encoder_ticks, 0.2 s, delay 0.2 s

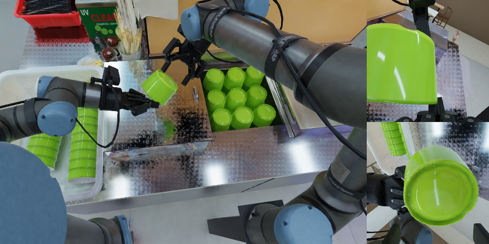R joints -69 -113 -88 -98 142 0, 478 -45 331, -55 62 -57, -13 -73 -67, 87. L joints -77 -96 -130 -69 27 92, 424 20 270, 0 -92 -38, -90 -17 41, 4. Camera 62 15 878, 42 -12 -90, -14 -99 6
1265,759,1045,937,3659,2048,87,1167,955,566,1259,2354,3090,4

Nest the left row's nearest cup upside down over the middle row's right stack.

1276,760,989,1014,3688,2071,87,1167,955,567,1260,2354,3090,0
